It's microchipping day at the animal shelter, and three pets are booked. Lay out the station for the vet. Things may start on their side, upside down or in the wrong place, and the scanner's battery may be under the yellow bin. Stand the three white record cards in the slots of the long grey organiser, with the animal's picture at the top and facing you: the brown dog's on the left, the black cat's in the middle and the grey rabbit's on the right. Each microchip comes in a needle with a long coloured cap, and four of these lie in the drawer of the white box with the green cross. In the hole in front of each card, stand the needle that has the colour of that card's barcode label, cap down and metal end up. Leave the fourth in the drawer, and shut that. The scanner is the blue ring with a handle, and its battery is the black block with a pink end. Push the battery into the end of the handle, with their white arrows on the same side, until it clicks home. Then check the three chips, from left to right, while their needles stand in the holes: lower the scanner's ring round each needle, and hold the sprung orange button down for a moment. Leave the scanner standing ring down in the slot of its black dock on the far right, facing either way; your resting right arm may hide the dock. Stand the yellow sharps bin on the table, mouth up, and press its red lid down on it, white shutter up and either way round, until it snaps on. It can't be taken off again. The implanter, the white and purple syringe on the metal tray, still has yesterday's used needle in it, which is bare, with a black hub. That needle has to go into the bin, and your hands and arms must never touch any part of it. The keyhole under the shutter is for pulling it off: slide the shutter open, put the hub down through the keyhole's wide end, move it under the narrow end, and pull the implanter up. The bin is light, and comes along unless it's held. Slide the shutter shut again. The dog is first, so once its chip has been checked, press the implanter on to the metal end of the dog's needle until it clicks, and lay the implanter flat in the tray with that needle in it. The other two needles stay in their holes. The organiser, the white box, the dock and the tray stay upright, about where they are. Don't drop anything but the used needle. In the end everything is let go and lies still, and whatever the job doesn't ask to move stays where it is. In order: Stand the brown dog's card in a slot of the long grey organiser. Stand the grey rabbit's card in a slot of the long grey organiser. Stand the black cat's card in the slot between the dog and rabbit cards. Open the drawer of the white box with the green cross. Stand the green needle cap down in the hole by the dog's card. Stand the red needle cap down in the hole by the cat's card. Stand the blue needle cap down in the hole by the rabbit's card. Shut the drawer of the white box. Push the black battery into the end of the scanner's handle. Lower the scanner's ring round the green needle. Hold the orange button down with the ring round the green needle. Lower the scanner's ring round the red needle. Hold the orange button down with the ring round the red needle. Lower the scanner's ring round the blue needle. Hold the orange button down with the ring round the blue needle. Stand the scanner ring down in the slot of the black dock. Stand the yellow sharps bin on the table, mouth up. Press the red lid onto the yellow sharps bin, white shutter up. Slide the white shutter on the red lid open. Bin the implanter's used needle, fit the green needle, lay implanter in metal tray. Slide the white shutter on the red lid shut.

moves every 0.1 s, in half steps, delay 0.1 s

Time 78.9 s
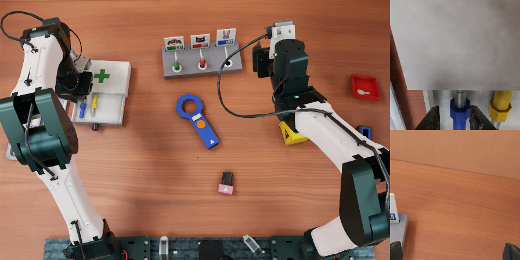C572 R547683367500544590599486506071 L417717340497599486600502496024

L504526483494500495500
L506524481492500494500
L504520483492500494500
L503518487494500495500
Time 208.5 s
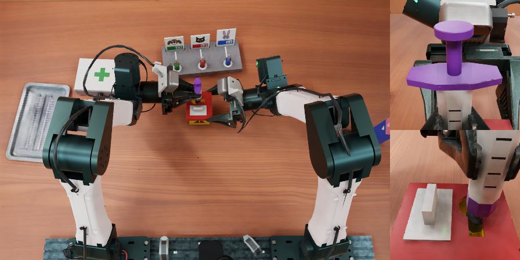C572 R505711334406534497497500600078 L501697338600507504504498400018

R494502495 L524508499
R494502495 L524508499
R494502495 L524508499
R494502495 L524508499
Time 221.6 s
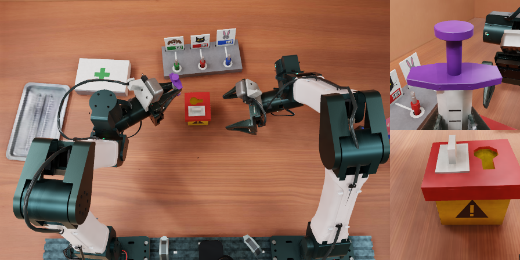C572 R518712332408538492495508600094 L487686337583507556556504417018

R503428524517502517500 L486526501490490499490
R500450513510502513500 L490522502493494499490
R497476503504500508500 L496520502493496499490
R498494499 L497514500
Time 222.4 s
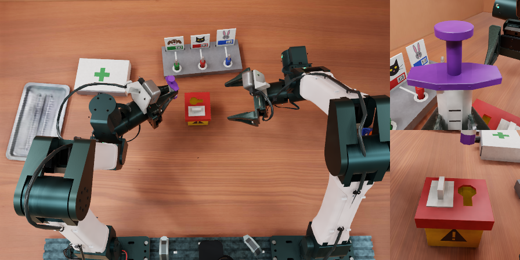C572 R518702334405530496495499600094 L485690337580509560560500420018

R500506500
R500506500
R500504500
R500506500
R500504500
R500504500
R500504500
R500504500
R500504500
R500504500
hold
L501498524503502500490
L500498547506502500490
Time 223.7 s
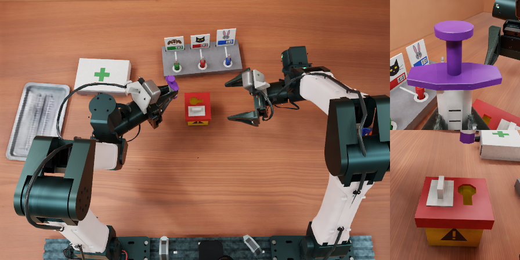C572 R518702334405531496495500600094 L485690337580510560560500420018

L501492592508502499490
L499484622514502499490
L499484625511502499490
L499492609507504498490
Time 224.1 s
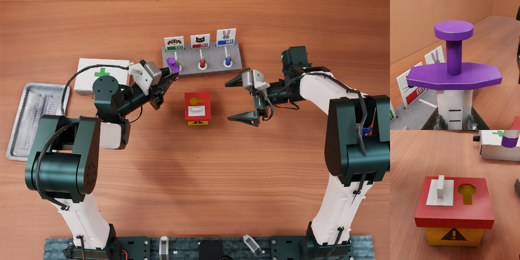C572 R518703335405531496495500600094 L485691356579506561561503421018

L501496579504506498490
L502500559501506498490
L503514531496506499490
L504522517494506500490
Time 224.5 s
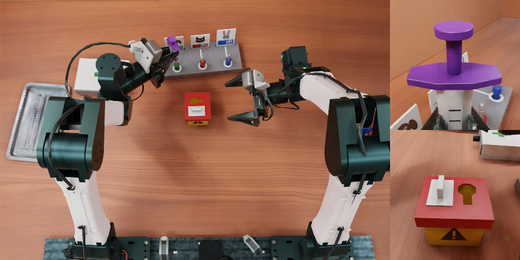C572 R518703335405531496495500600094 L485692367579505561561504421018

L502522507493506499490
L503516505496504499490
L502504504
L502498504
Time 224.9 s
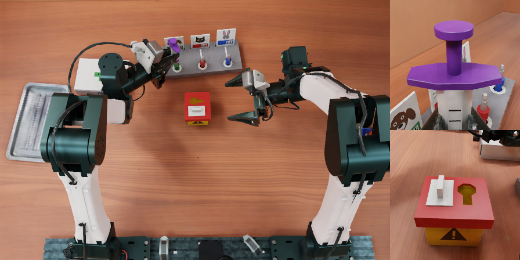C572 R518703335405531496495500600094 L485697367579508560561501420018

L502492504
L502492504
L502492504
L502492504
L502494504
L502496501
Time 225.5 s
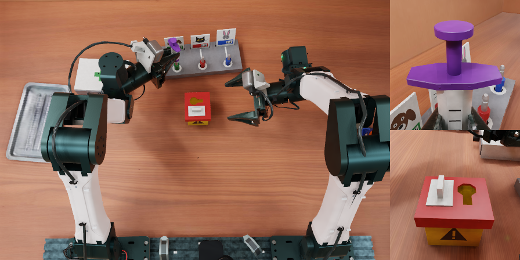C572 R518703335405531496495500600094 L485696368580507560560501420018

hold
hold
hold
hold
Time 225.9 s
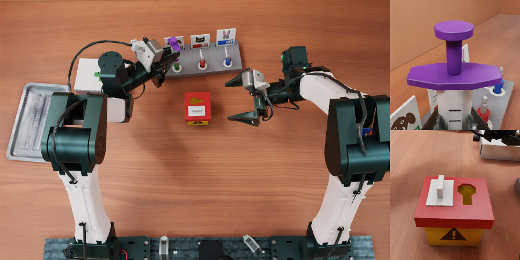C572 R518703335405531496495500600094 L485696368580507559559502420018

hold
L499508502
L497512500497500500490
L497518500
L496518499494500500490
L497518500
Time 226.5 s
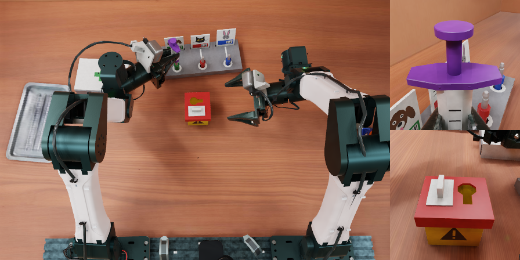C572 R518703335405531496495500600094 L485698368580508559559499420018

L499516502500500500490
L501524498497500500490
L500530494493500502490
L499536492489500501490
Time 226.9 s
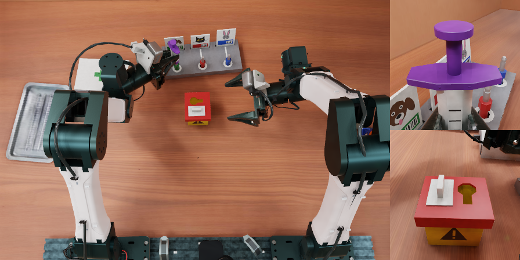C572 R518703335405531496495500600094 L485700368580509559559499419018

L499542492486500501490
L499534492489500501490
L499532492490498502490
L498532490490498502490
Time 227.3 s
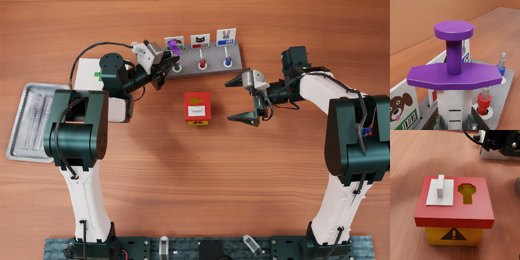C572 R518703335405531496495500600094 L485701368581510558559497419018

L498532490490498502490
L498532490490498502490
L498532490490498502490
L499530492492498501490
L499528492492498501490
R500500500500500500487 L498514493494498500490
R500500500500500500487 L500500494499498502490
R500500500500500500494 L498488496503500500490
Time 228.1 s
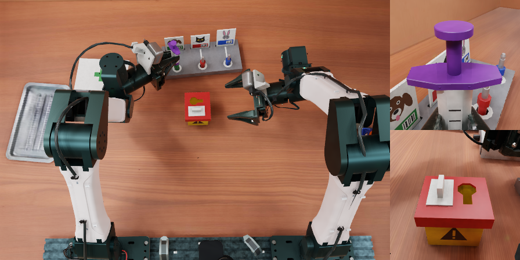C572 R518703335405531496495500600082 L485701368581510558559497419018

L500476497506500500490
L500462500508500499490
L500450500511500499490
L500422500514502499490
L500394500517502499490
L488364495517496501490
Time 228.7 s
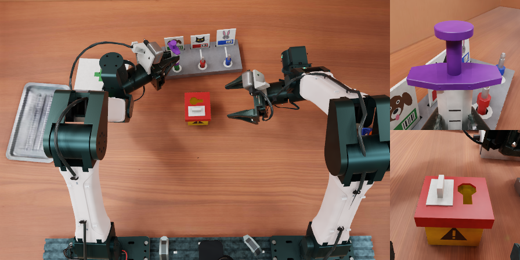C572 R518703335405531496495500600082 L485701368581512558559495419018

L474338491519492503490
R490480502501498498500 L456336484515484504490
R479460503501496496500 L439354480509476508490
R464444509496496489500 L424398475500468513490
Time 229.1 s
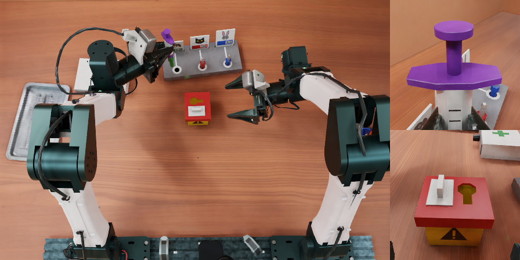C572 R518702335405531495496501600082 L479685366577516562564491423018

R443432512493494484500 L413428473496462517490
R422434512482492472500 L382452469487452525490
R410442513473494464500 L357466465479444532490
R420466514473498461500 L337476464471442541490
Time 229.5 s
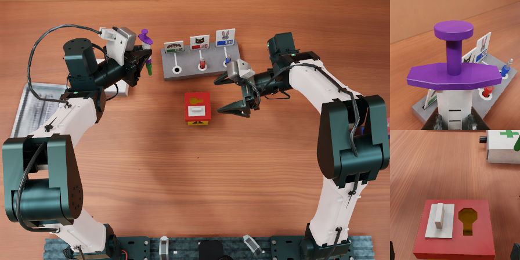C572 R509695336409539488491510599082 L465685360563535569577483439018

R437502507467502462500 L327480466467442545490
R463532503470506467500 L320478474463450550490
R476538503478506473500 L314468482463456553490
R486528504487504481500 L311470479458466553490
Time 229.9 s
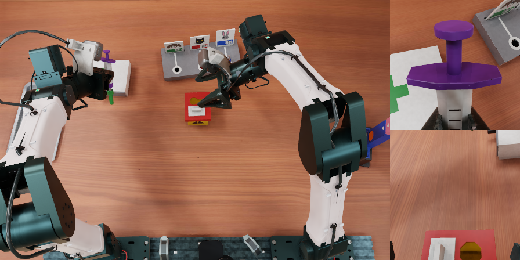C572 R499694337417551480493526596082 L439693348535571561594479471017

R489518504495502488500 L310494473448472553490
R490506502498500493500 L321514464440482546490
R492498501 L328518459440490541490
R490494499 L354522463448498534490
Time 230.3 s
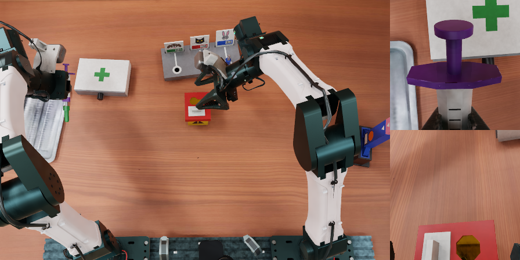C572 R498699337419555479496531595082 L412697339514595528599488492017

R490494499 L374528467455504528490
R491492498 L402548470462508523490
R491492498 L416562476469508518490
R491494498 L439566485479508516490
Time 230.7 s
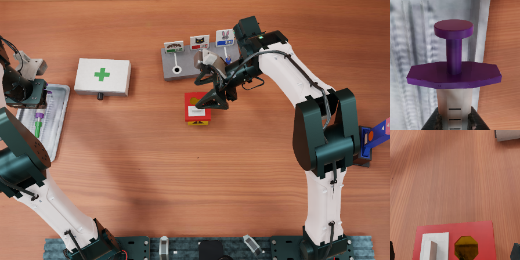C572 R497698337420556478496531595082 L394710330507600495600493495017

R496496499 L456562497490506515490
L468540510501506514490
L480530512505504512490
L485524508505504510490
